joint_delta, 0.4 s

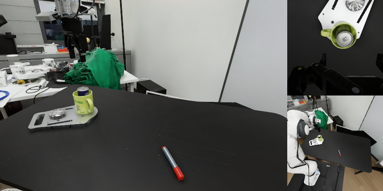R joints 11 18 1 -112 -2 130 44, 599 132 267, 0 0 -100, 50 86 0, 88. Camera 43 -263 408, 89 17 -43, 20 -98 3

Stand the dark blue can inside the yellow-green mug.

done
